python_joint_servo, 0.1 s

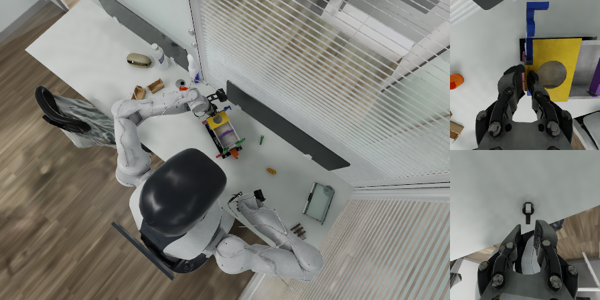R joints 3 -28 -41 -136 102 53 -39, 164 -202 70, -6 4 -100, -52 -85 0, 22. L joints 29 -34 -30 -101 18 16 -68, 475 251 184, 34 -16 -93, -39 -92 2, 4. Camera 139 -96 1312, 17 13 -98, 63 -77 1
right.servo_j([0.050, -0.487, -0.708, -2.379, 1.778, 0.924, -0.689])
right.gripper.move(0.022)
left.servo_j([0.508, -0.595, -0.522, -1.766, 0.314, 0.274, -1.191])
left.gripper.move(0.004)

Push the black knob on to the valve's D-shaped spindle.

right.servo_j([0.106, -0.556, -0.816, -2.349, 1.768, 0.839, -0.663])
left.servo_j([0.513, -0.594, -0.523, -1.768, 0.311, 0.269, -1.184])
left.gripper.move(0.000)
